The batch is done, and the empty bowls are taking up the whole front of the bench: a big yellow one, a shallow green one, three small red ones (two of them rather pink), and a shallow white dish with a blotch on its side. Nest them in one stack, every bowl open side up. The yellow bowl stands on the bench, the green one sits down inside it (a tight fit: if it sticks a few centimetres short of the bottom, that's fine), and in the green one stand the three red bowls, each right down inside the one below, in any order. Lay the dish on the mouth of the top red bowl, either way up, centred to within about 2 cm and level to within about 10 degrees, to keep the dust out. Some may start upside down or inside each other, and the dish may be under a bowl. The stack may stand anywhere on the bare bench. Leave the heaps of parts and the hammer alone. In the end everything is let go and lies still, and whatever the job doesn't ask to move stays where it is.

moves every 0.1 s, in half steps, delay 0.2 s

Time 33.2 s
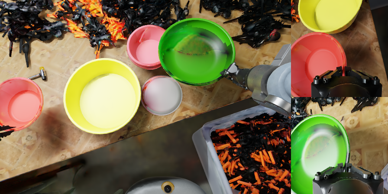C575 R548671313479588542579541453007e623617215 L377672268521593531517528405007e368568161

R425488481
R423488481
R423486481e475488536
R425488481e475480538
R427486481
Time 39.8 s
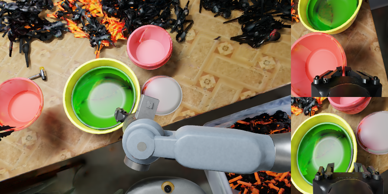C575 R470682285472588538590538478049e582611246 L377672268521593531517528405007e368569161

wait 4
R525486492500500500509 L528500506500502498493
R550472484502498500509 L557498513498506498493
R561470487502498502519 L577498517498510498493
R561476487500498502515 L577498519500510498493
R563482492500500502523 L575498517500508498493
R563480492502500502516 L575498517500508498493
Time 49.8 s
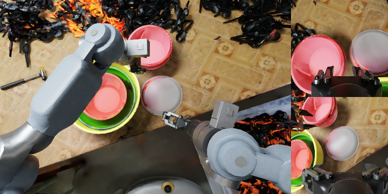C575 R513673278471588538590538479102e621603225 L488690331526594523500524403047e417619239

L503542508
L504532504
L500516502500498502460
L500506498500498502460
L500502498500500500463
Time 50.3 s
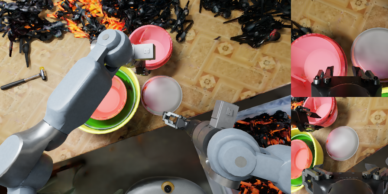C575 R513673278471588538590538479102e621603225 L489699333525594523501523403037e422622239

L502502498500500500482
L502502498500500500487
L500500498500500500487
L500500498500500500487
L500460498
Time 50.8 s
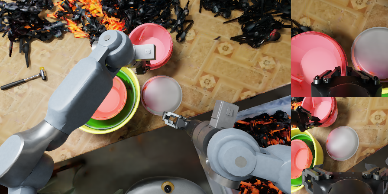C575 R513673278471588538590538479102e621603225 L489699333525594523501524403013e421621240

L498420500
L490388495
L482384480502504498490
L463400461502506498490
L454410450502508498490
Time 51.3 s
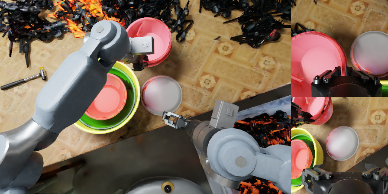C575 R513673278471588538590538479102e621603225 L486682330525594522500523403013e415616239

L453446446502508500490
L458472450502506500490
L461490446500506498490e439476458
L456492448500506498490e438472456
L452490452502506502490
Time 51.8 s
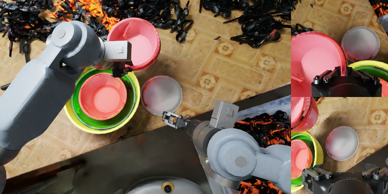C575 R513673278471588538590538479102e621603225 L474670316527594521496523403013e399610230

L456490450502506500490
L459492446500506500490
L456494448500506500490e452474450
L458494448500506498490e452470448
L452496452502506500490
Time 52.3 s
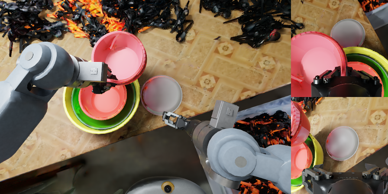C575 R513673278471588538590538479102e621603225 L461669304527594520491523403013e385605217

L454494450502506500490
L456496448500506500490
L460496454
L467498461500504498490
L475498468
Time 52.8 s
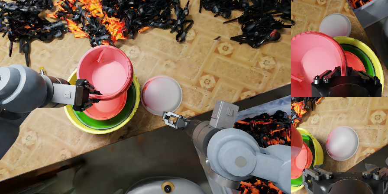C575 R513673278471588538590538479102e621603225 L448668291528594519487523404013e376600204

L485498485
L491500487502504500490e491482485
L489504485e491482483
L483504484
L491502489
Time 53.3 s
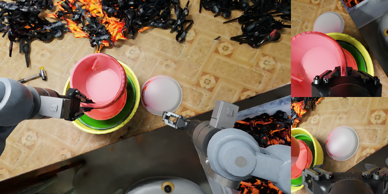C575 R513673278471588538590538479102e621603225 L443669285528594519485523404013e372597197

L493504489
L493504489
L491502489
L493502491500502500490
L496502496
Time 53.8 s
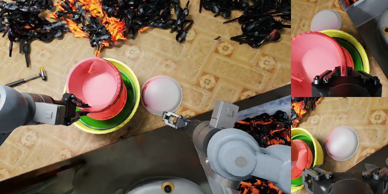C575 R513673278471588538590538479102e621603225 L440670283529594519485524404013e371596193

L498502496
L500500498
hold
hold
hold
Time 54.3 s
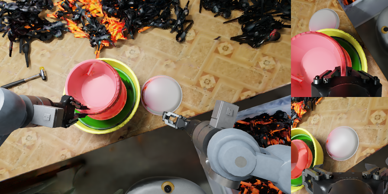C575 R513673278471588538590538479102e621603225 L440671282529594518484524404013e370596192

L500526502498500502490
L498552504497500506490
L496570500497500506490
L496570500
L496556498
L498542498
L498520502500500500515
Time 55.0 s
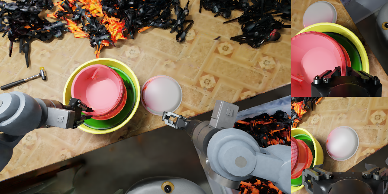C575 R513673278471588538590538479102e621603225 L440686282526595517483522404013e372599194

L498508502498500500515
L498500504500498500513
hold
hold
hold
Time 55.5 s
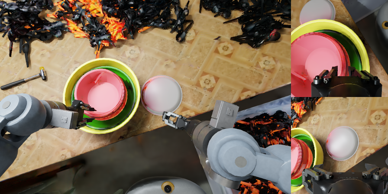C575 R513673278471588538590538479102e621603225 L440688282526595517484522404027e372599194

hold
L491470493
L483442488
L484438495
L492452495
L496476496
L500492500
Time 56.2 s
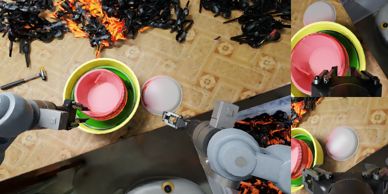C575 R513673278471588538590538479102e621603225 L437678280526595517484522404027e370596191

hold
hold
hold
R492510525505496494493 L480486482498498500511
R483520551509490491493 L461470464498494502511
R487516537505492492495 L470476479500494502507
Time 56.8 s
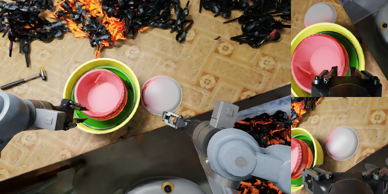C575 R512673280472588539591538480101e619603226 L435676278526595517484521404030e369595188

R490518541507494493492 L474488476502494500516
R483522555511488489493 L459492462500490500515
R478528562509486487487 L446492455500488500525
R480526565509488487490 L452490458500488500518
R480526566511488487487 L448492455500488502525
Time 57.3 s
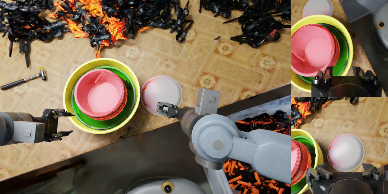C575 R507679292475587542595530493088e611605233 L424672270524595519493521403056e367589175

R480528565511488487491e456518526 L450492455500488500517
R482528567511488487487e454518524 L450492453500488500524
R480530563509488487491 L448492453500488500517
R480530563509488485490 L450494453500488500518
R480526565509488485493 L448494455500486500511
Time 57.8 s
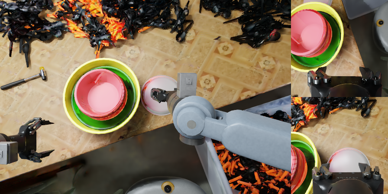C575 R502685308480585549598519507069e600607240 L410669258521595522504521402092e367580158

R482526567509488487495 L450494455500488500506
R484526569509490487500 L448492455500488500500
R484530565509490485500e444514517 L457494462500490500500e518462455
R485530559509490485500e447516513 L466496471500492500500e515466469
R491526533503496492500 L481498482
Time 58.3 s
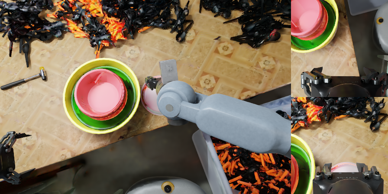C575 R496692325485583554598505520063e588608245 L397667247519595524515522404102e370573144

R498530518500498496500 L493500493
R499536512
R499542506
R497532506500500498500
R500520504
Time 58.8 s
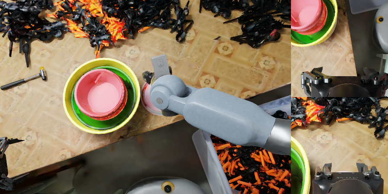C575 R494699330486582555597501523063e581611247 L395667245519595524517521404102e371569141

R498516502
R498516504
R498518504
R498516504
R498516504
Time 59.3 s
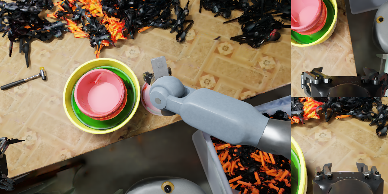C575 R494703332487582555597500523063e579612247 L395667245519595524517521404102e371569141

R498516504
R498510502
R500506500
hold
R496502500
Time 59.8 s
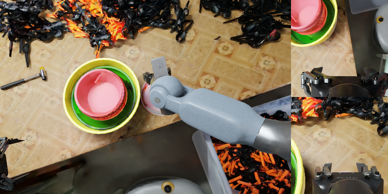C575 R494706332487582555597500523063e577613247 L395667245519595524517521404102e371569141

hold
hold
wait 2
R500526500
R500550502
R505552486
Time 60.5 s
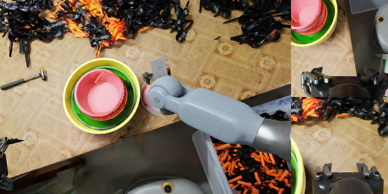C575 R494707333487582556597500523063e577614247 L395667245519595524517521404102e371569141

R510534479
R511514467502498500500
R514506457e536518483
R512502451e536518481
R505502446
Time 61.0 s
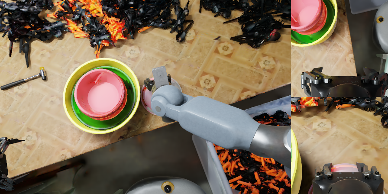C575 R496715327487581557597499524063e579618244 L395667245519595524517521404102e371569141

R506498450
R508500453
R510500453
R512502451
R510494461
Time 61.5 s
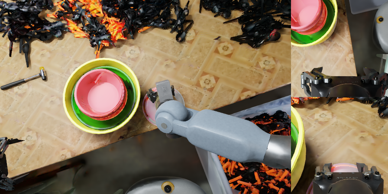C575 R498715315486582556597500524063e586621241 L395667245519595524517521404102e371569141

R506486472e519506488
R505460484510486495500e531492491
R507442489519474492500
R510456477521470490500
R509474467523470488500
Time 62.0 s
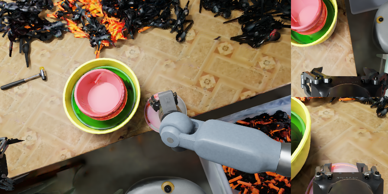C575 R500708309484578560594494533063e593620238 L395667245519595524517521404102e371569141

R512490457521470488495
R512490461523472488495
R515490465525474486495
R514492461524474484500
R515490463524476484500
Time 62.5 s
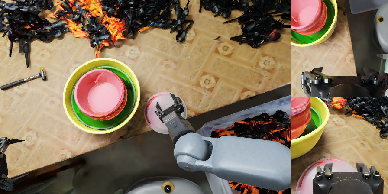C575 R503704300475566571581474553058e602615235 L395667245519595524517521404102e371569141

R515488465525476484500e524498484
R515490463525478484500e522502484
R520496460525480484500
R516496459526480482500
R517496461526482480500
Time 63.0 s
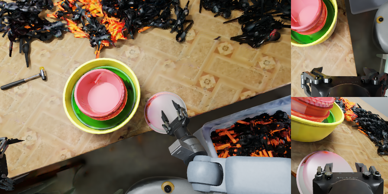C575 R506701292467551579562449559057e607614233 L395667245519595524517521404102e371569141

R515494463528482480494
R517494463528482482494
R519496464528484480494
R519496464528486480500
R515498463528488480500e508524483
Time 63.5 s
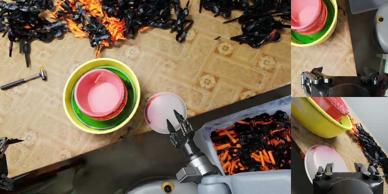C575 R510699283461536585542425551051e608615232 L395667245519595524517521404102e371569141

R515498465530488479500e508530479
R521500466530490479500
R521502468530490479500
R517504465530492481500
R515504465532492481500e513540463
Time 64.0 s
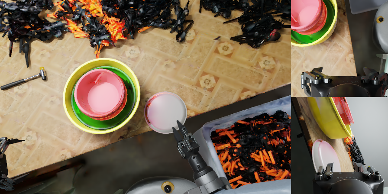C575 R513697273456519588521407531050e608621228 L395667245519595524517521404102e371569141

R515526467530494481500e512554451
R522546478524498484500
R513540485517498487500
R507532491513498491500e503536462
R505528492508500495500e512534455
